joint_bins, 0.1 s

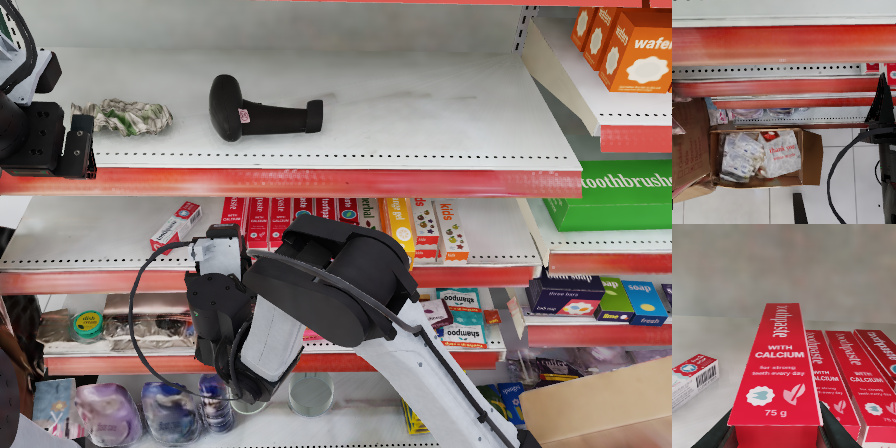R joints 58 135 59 78 57 -4, 381 107 86, 100 1 1, 1 -100 6, 30. L joints 12 76 98 -83 6 12, 276 274 315, 50 1 -87, -2 -100 -2, 98. Camera -223 -16 702, 72 -4 -69, -4 -100 2

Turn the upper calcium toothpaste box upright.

128 128 129 127 128 128 66 128 128 128 128 128 128 255
